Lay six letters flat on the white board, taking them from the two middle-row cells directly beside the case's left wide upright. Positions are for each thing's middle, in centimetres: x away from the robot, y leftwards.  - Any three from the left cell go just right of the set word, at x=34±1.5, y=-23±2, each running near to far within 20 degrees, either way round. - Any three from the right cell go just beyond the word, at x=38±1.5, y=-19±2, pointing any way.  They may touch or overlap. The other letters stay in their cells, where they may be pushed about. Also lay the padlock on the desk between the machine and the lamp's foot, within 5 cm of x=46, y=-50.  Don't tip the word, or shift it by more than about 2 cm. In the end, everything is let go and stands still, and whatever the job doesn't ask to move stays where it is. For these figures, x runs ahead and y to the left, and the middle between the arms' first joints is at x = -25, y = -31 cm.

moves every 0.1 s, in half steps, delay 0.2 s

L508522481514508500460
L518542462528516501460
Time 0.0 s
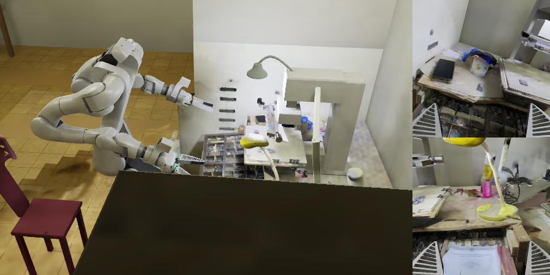C534 R493766576593535489488501401119e333725616 L505764703593533488500467406119e342725708

L525546449532522503460e538548594
L525546449532522503475e548550593
L524548445532522501484
L524550447532522501500
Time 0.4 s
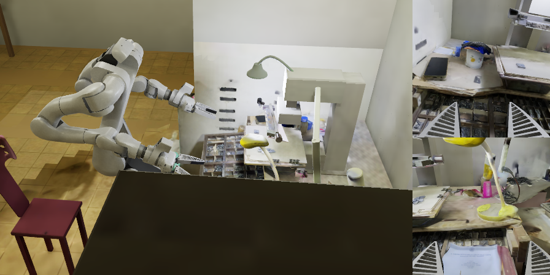C534 R493766576593535489488501401119e333725616 L508773697591538485491485402059e347731719

L525550449534522502500
L525548451534522502500
L527548453532522501500
L527548453532520501500
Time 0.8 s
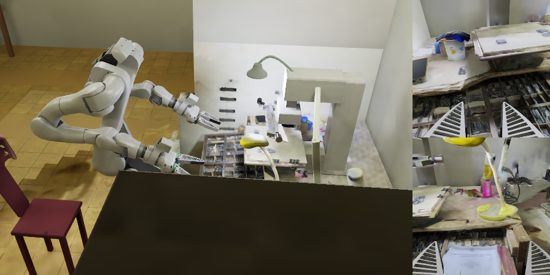C534 R493766576593535489488501401119e333725616 L513783687588544482476508403049e359741731

L525548455534520502500
L528546457534520502500
L530544459534522500500
L530544459534522500500
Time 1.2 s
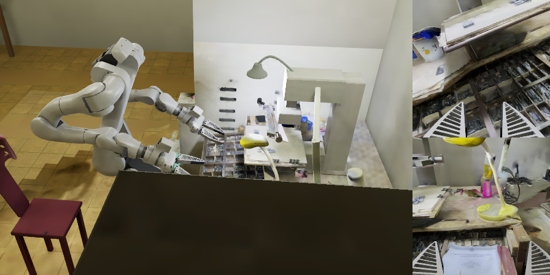C534 R493766576593535489488501401119e333725616 L516794677584550480462529412049e376750739

L528542461532522503500
L530538465533522505500
L531532470533522507500
L531528474531522507500
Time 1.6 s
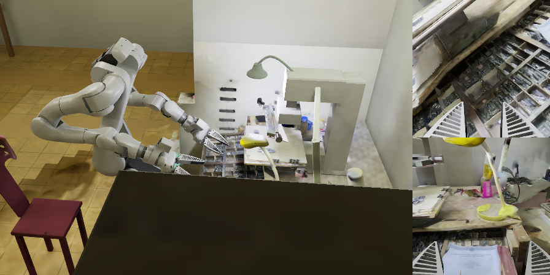C534 R493766576593535489488501401119e333725616 L520805668579558479447546428049e398756742

L532520478529524507500
L532518480527524509500
L533510486525522511500e609490480
L533504488526522513500e585494467
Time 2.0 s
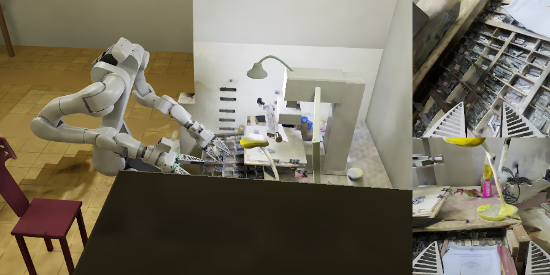C534 R493766576593535489488501401119e333725616 L522813660569568478432553450049e423757743

L514512478522526522500
L514510478523528524500e609466480
L525498491522526520500
L524496497520524518500
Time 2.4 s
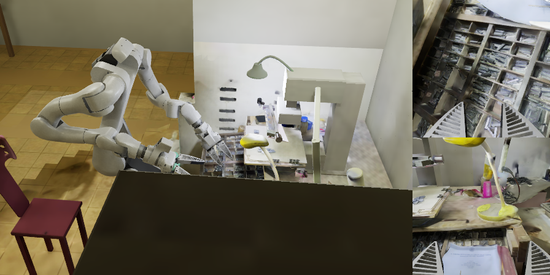C534 R493766576593535489488501401119e333725616 L524816657556580479418550471049e442754739

L525494509520522518500
L522498516520522520500
L522498534520522520500
L528494551520522518500
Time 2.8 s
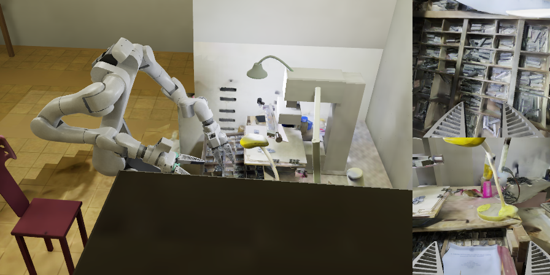C534 R493766576593535489488501401119e333725616 L524819656537591483407537493049e461742738

L525494568518516514500
L520494576513512513500
L512500575511510511500
L510500551509506505500
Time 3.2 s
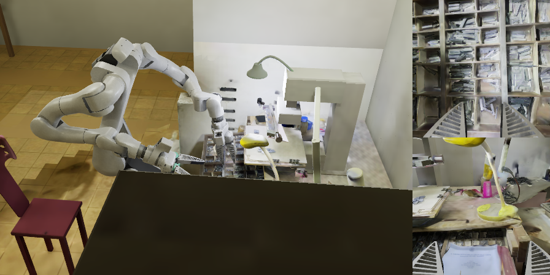C534 R493766576593535489488501401119e333725616 L526820666521597490403522510049e473727742

L504502540507504505500e514460515
L500502538507504507500e514458515
L516494540506502503500
L509498531504502504500
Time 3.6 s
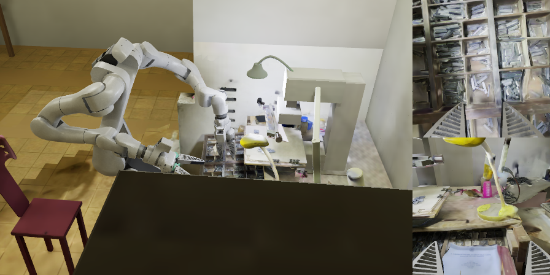C534 R493766576593535489488501401119e333725616 L525821676514599494402515516049e474720746

L501502526
L500502522502502502500e509464509
L500500516502502502500e515460504
L518486516502502498500
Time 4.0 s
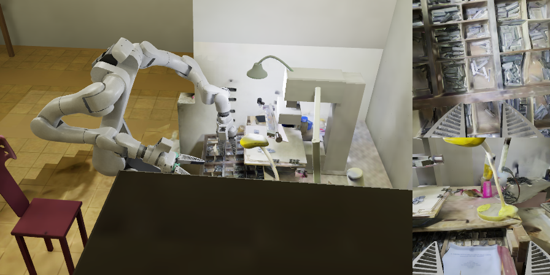C534 R493766576593535489488501401119e333725616 L526822682511599497402512518049e475715748

L509492513502502500500
L499500512
L500502514502502504500e512470499
L499502510e514466498
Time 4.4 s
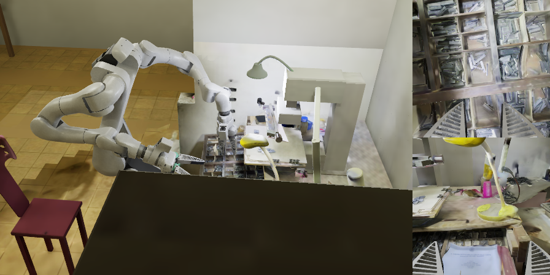C534 R493766576593535489488501401119e333725616 L527821684511599498403511520049e477710749

L519486504
L510492501
hold
hold
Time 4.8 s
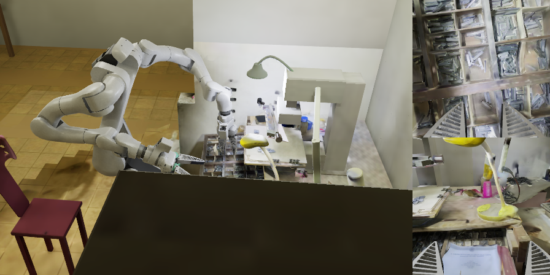C534 R493766576593535489488501401119e333725616 L527821686510600499403510521049e478706749

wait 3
L499504472502512498474
L499508450502524496474
L500504448502524496490
L501502458502518498500e525480469
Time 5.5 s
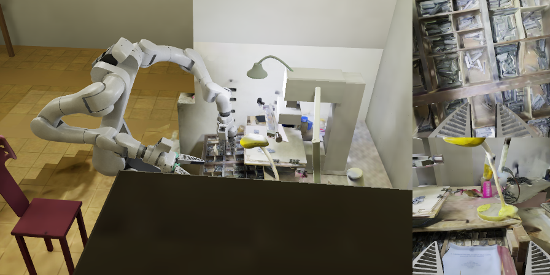C534 R493766576593535489488501401119e333725616 L526822683510599499404510525027e479706747

L500502462502516498500e527474471
L514492464499516494500
L509494469500514496500
L501500476500510498500
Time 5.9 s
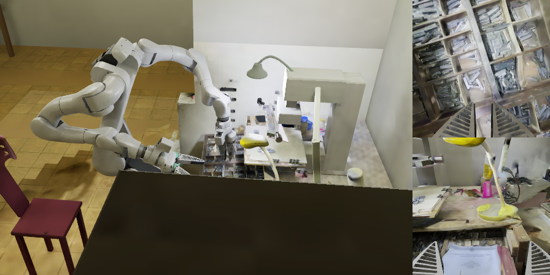C534 R493766576593535489488501401119e333725616 L526824676512599499408511538022e484704742

L500500480500508500500e514482480
L501500488e514478482
L513490491506544495500
L507494493512584497500
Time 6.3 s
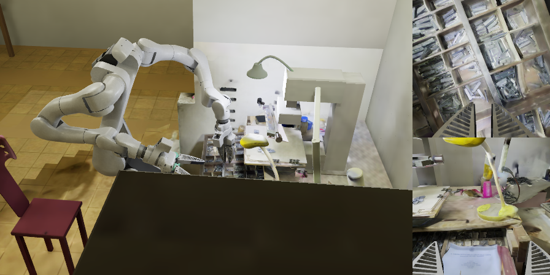C534 R493766576593535489488501401119e333725616 L525824672511599499411511544022e486702739

L506492497512600499500
L512490499512600497500
L508492501514600497500
L506492497514600497500
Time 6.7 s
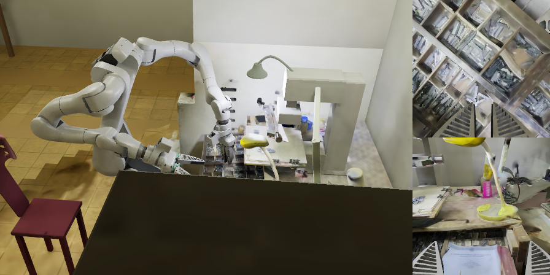C534 R493766576593535489488501401119e333725616 L526824670512599499448507585022e488695738

L506492495512600499500
L504494498514600498500
L504498500510566499500
L502504498506532499500
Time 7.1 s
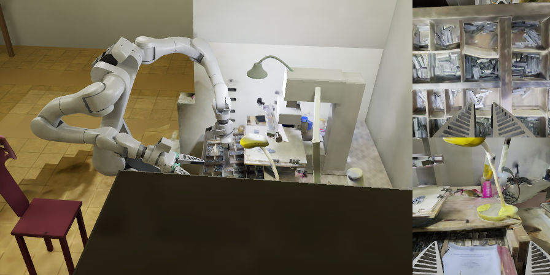C534 R493766576593535489488501401119e333725616 L527824670513599499518499598022e490688733

L504510500506520497500
L502512498506520499500
L500506498504512500500
hold
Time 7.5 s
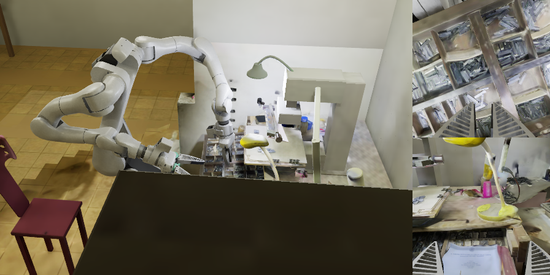C534 R493766576593535489488501401119e333725616 L527825669514599500543494590022e492686729

hold
hold
hold
L502510500500506500489
L504518500498510500489
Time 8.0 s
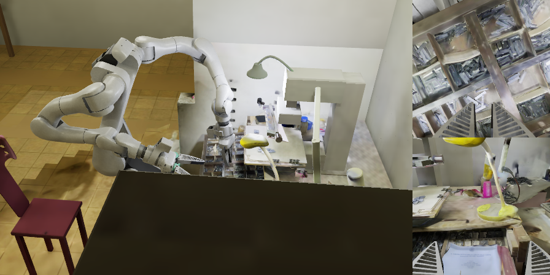C534 R493766576593535489488501401119e333725616 L527826669514599500546493589022e492686727

L504526500498506500495
L500528500
L498520500
L500518500
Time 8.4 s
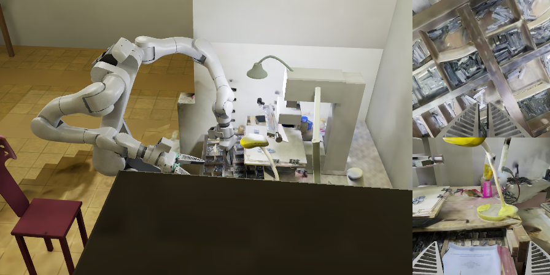C534 R493766576593535489488501401119e333725616 L529828669515599499550493586010e493687726

L500518500
L498514500
L498512498
L500514498
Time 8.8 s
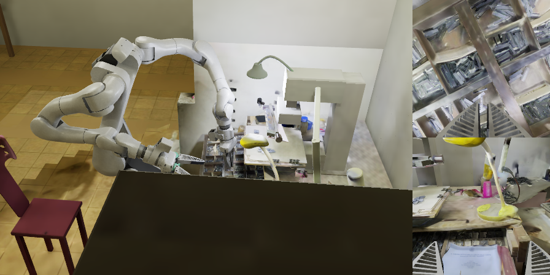C534 R493766576593535489488501401119e333725616 L529831669515599499550493586010e493689725

L498516500
L498514500
L498514500
L498512500
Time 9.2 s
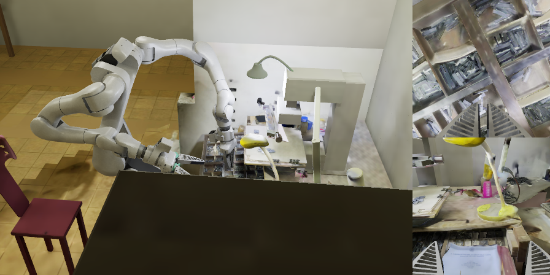C534 R493766576593535489488501401119e333725616 L530833669515599499550493586010e493690724

L496510500
L498506498
L498506498
L498504498
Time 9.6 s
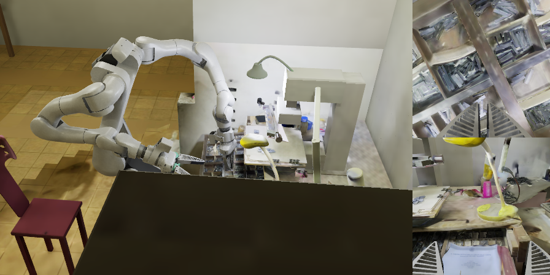C534 R493766576593535489488501401119e333725616 L530834669515599499550493586010e493691724

L498504500
L498504500
L498504500
L498504500
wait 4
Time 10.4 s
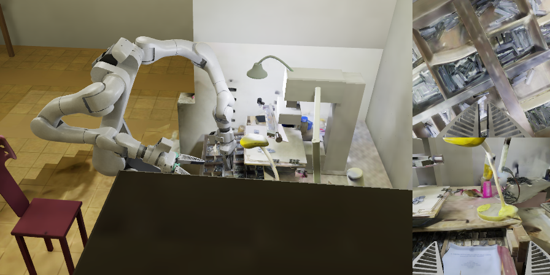C534 R493766576593535489488501401119e333725616 L529835669514599499550494586010e493691724

L500502500
L500504500
L500504500
L500504500
L500504498
hold
L500502500
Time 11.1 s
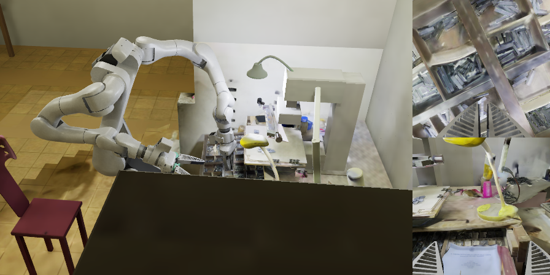C534 R493766576593535489488501401119e333725616 L530836669514599499550494586010e493692724

hold
L498502500
hold
L498504500502500500489
L498504500502500500489
hold
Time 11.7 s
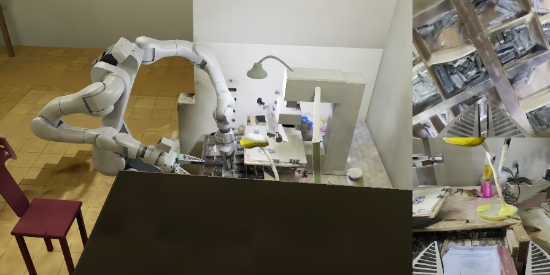C534 R493766576593535489488501401119e333725616 L530836669515599499550493586006e493692723

hold
L498496500
L496490500
L494476501
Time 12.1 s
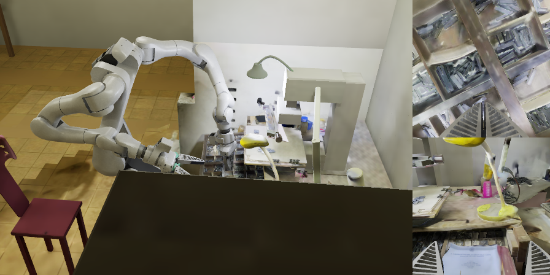C534 R493766576593535489488501401119e333725616 L530836669515599500550493586002e493692723

L496464500
L498444500
L496430498498500500498
L496424498
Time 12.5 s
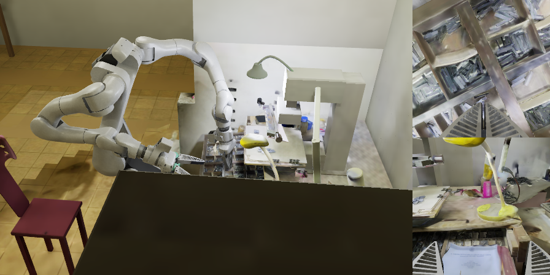C534 R493766576593535489488501401119e333725616 L528832669514599500550493587002e493689725

L496424500
L500450500
L506478499e495496513
L502494500e497506508
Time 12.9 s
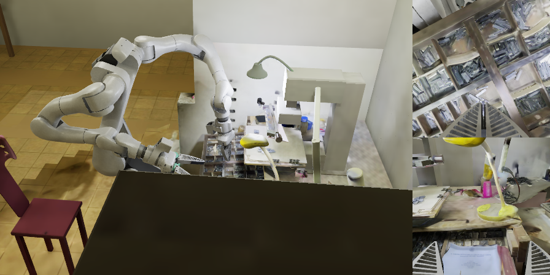C534 R493766576593535489488501401119e333725616 L526819669514599499549494587002e491682730

L496500502
L498500502
hold
hold
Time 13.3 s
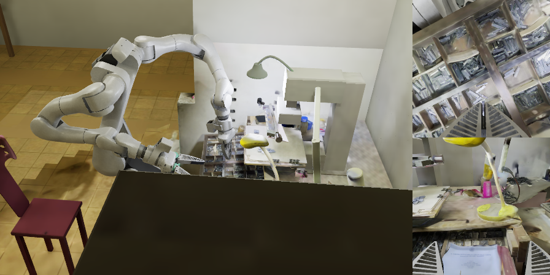C534 R493766576593535489488501401119e333725616 L527818669514599499550494587002e491681732

L494450499497490490498
L488400499494480479498
L499374494489478475498
L512374495487480477498
L518374496490480479498
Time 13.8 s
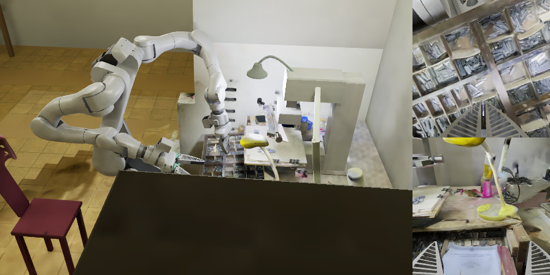C534 R493766576593535489488501401119e333725616 L525806669523597499541492591002e487678739

L518374496490480479498
L528376495490482479498
L534378494490482479498
L561396491494482479498e487442493
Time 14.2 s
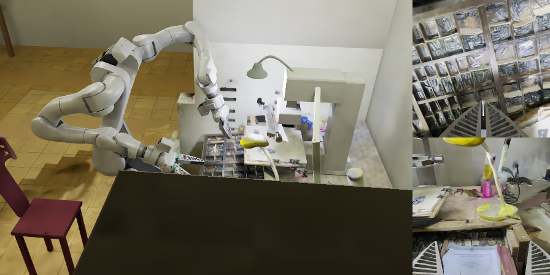C534 R493766576593535489488501401119e333725616 L528782669537593496527493596002e480669748

L583416489496482478498e503444470
L591444486498486482498
L581478487501492490498
L575494488503494494499
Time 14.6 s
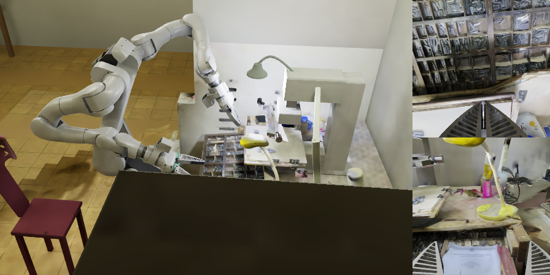C534 R493766576593535489488501401119e333725616 L540763668550586498514494599002e478661747

L549500491e514472458
L547504489502498496500e511470457
L569492489503496492500
L577498488503496492500
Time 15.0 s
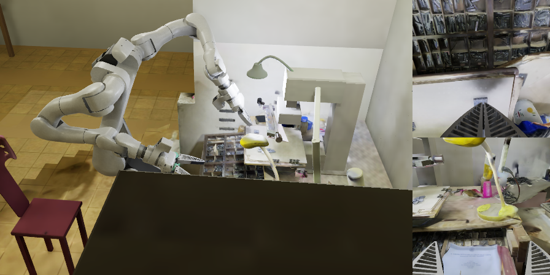C534 R493766576593535489488501401119e333725616 L553763666553585501509492599000e482658739

L545504491
L528524495e510490465
L530536495e512494461
L529516493
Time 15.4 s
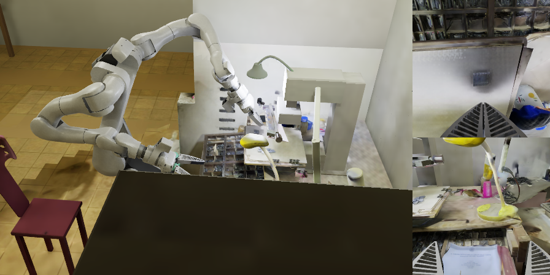C534 R493766576593535489488501401119e333725616 L565764665556582504507491599000e485656732

L516508496
L506512499
L502512500e502490482
L500510498e500486480
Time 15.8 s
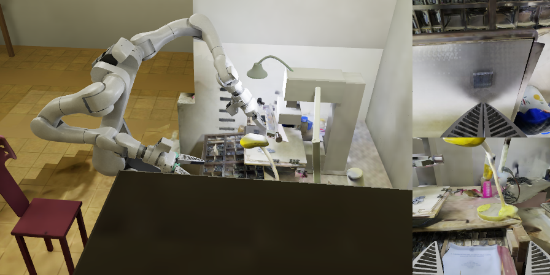C534 R493766576593535489488501401119e333725616 L569768664557582504507491599000e486656727

L503494494500500498514
L502494498500498498507
L500498500500498498506
hold
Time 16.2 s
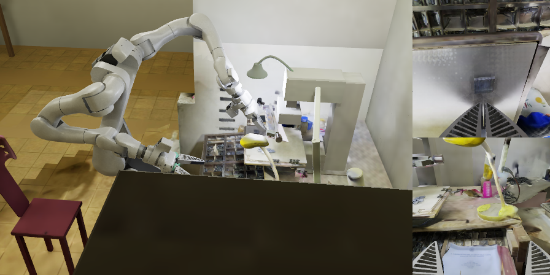C534 R493766576593535489488501401119e333725616 L569770664557582504507491599004e487655725

L498498500e497484486
Le496480484
L500484496
L498480496
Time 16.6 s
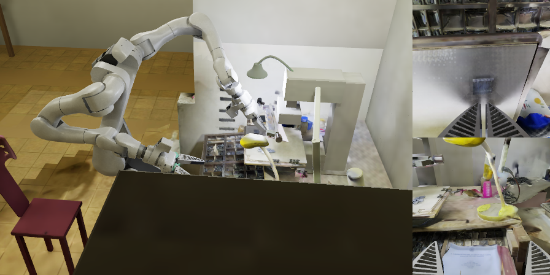C534 R493766576593535489488501401119e333725616 L569770664557582504506491599006e486654724

L490466499500502500516
L484452500500502500516
L492462499500500500509
L498484498e494486497
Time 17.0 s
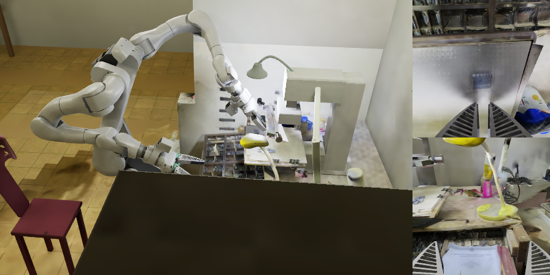C534 R493766576593535489488501401119e333725616 L568766664557582504506490599017e485651724

L498496498
L500496500
L500496500
hold
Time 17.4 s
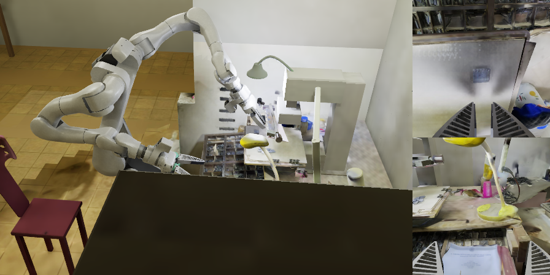C534 R493766576593535489488501401119e333725616 L567763664557582504507490599021e483648725

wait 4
L470496503500506502500
L440494506502512504500
L431490510503514506500
L459492508502508504500
L459492508502508502500
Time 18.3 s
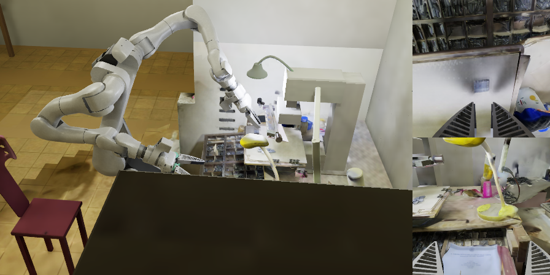C534 R493766576593535489488501401119e333725616 L559763665555583502512490599021e481646728

L441496510502512504500e474478523
L431492511502514504500e469474528
L460488502502508502500
L460502504504514504500
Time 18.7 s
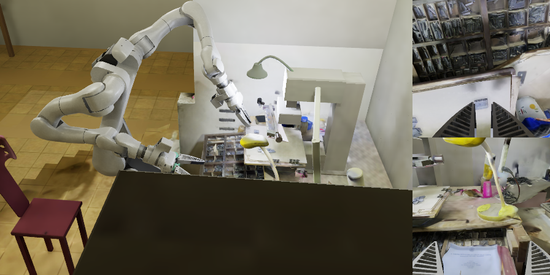C534 R493766576593535489488501401119e333725616 L548762667553585499519489598021e477643733

L443516508509524507500
L447516508507522507500
L458524506509524507500
L461536508511532507500
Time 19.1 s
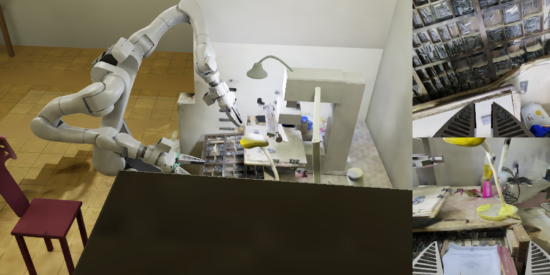C534 R493766576593535489488501401119e333725616 L538764667549587496531486594021e474641737

L465548508513536509500
L471552507515534508500
L481558506515534508500
L483562506515534510500
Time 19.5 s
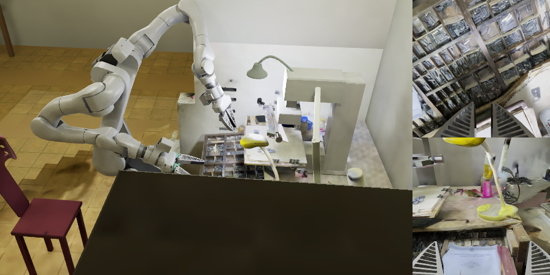C534 R493766576593535489488501401119e333725616 L531771668544590493552482584021e474642738

L487564509517534510500
L489566509517534508500
L489568507515534508500e533534472
L487568507515534510500e533536470
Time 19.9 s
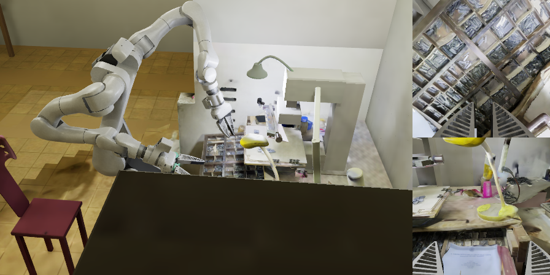C534 R493766576593535489488501401119e333725616 L528783668537593492571477566021e479644732

L487568507517532510500
L488566505517534510500
L490566503515536508500
L492566505513534509500
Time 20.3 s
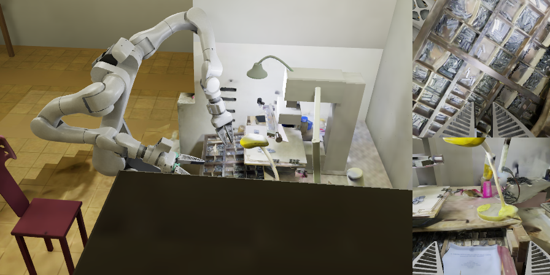C534 R493766576593535489488501401119e333725616 L526796669529595494586476544021e484650725

L491568507513534511500
L495568507513534511500
L497564506511532509500e519542470
L498556504507526507500e516538476
